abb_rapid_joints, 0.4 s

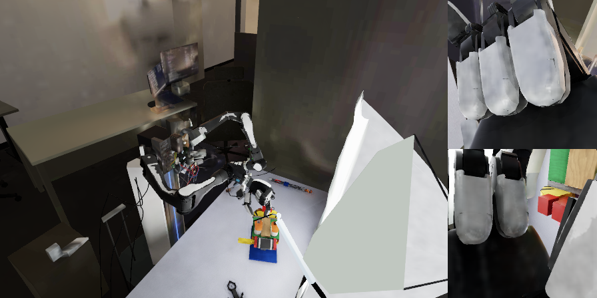R joints -6 -99 57 100 76 135, 480 -32 255, 33 -56 -76, -87 -48 -2, 45, tips 32 110 77, 35 39 82, 22 77 10, 38 76 -3, 52 74 -17. L joints 64 -55 71 141 -93 102, 155 303 45, -2 -12 -99, -98 21 0, 25, tips 33 -93 74, 33 -42 76, 21 -71 12, 35 -70 -1, 51 -70 -13. Camera 782 -809 1092, -45 72 -53, 85 53 0
T_ROB_R: MoveAbsJ [-5.7,-98.8,57.0,99.5,75.5,135.5], vmax, fine, tool0;
T_ROB_R: g_MoveTo 45.4;
T_ROB_R: Set_thumb [31.5,109.7,76.7];
T_ROB_R: Set_index [35.1,38.9,81.5];
T_ROB_R: Set_middle [22.3,77.3,9.7];
T_ROB_R: Set_ring [38.2,75.7,-3.1];
T_ROB_R: Set_little [51.8,74.1,-17.4];
T_ROB_L: MoveAbsJ [63.5,-55.1,71.2,141.1,-93.2,101.6], vmax, fine, tool0;
T_ROB_L: g_MoveTo 24.6;
T_ROB_L: Set_thumb [32.8,-93.4,73.7];
T_ROB_L: Set_index [33.5,-42.5,75.6];
T_ROB_L: Set_middle [21.2,-70.9,11.7];
T_ROB_L: Set_ring [35.5,-69.9,-0.7];
T_ROB_L: Set_little [51.1,-69.6,-12.6];

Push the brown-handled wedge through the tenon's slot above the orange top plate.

T_ROB_R: g_MoveTo 51.2;
T_ROB_R: Set_thumb [31.6,109.0,76.7];
T_ROB_R: Set_index [35.1,39.7,81.4];
T_ROB_R: Set_middle [22.3,77.3,9.8];
T_ROB_L: MoveAbsJ [65.5,-59.5,73.9,140.6,-90.7,101.9], vmax, fine, tool0;
T_ROB_L: g_MoveTo 21.8;
T_ROB_L: Set_thumb [32.8,-93.6,73.7];
T_ROB_L: Set_index [33.5,-42.3,75.7];
T_ROB_L: Set_ring [35.5,-69.9,-0.6];
